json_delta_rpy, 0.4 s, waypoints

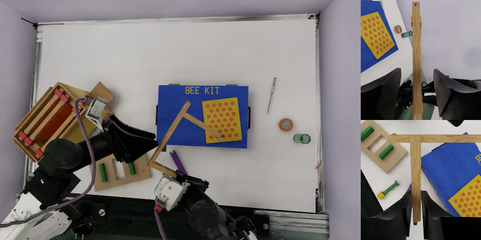R 208 -104 283, 45 73 -51, 86 -51 4, 13. L 308 -42 331, 46 -85 -24, -28 -39 88, 49. Camera 327 -194 896, 5 13 -99, 4 -99 -13

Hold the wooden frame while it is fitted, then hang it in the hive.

{"right": {"position": {"x": 0.4, "y": -0.9, "z": -3.1}, "rotation": {"roll": -0.5, "pitch": 0.5, "yaw": -0.5}, "grip": 0.00}, "left": {"position": {"x": -1.1, "y": -0.7, "z": -2.7}, "rotation": {"roll": 0.4, "pitch": 0.4, "yaw": -0.2}, "grip": 0.49}}
